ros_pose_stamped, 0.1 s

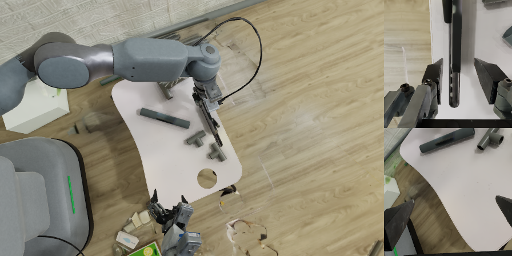R 476 -73 216, -2 67 -74, 79 -45 -42, 95. L 679 211 87, 3 -18 -98, -99 -17 0, 36. Camera 568 -12 1019, 4 16 -99, 97 -24 0
right_pose: {position: {x: 0.4760, y: -0.0725, z: 0.2159}, orientation: {x: -0.838, y: -0.410, z: -0.150, w: 0.326}}
right_gripper: {position: 0.0946}
left_pose: {position: {x: 0.6790, y: 0.2110, z: 0.0869}, orientation: {x: 0.762, y: -0.642, z: 0.070, w: 0.057}}
left_gripper: {position: 0.0359}

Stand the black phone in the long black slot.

right_pose: {position: {x: 0.4760, y: -0.0727, z: 0.2158}, orientation: {x: -0.838, y: -0.411, z: -0.150, w: 0.326}}
right_gripper: {position: 0.0954}
left_pose: {position: {x: 0.6652, y: 0.2137, z: 0.1147}, orientation: {x: 0.761, y: -0.642, z: 0.068, w: 0.058}}
left_gripper: {position: 0.0363}
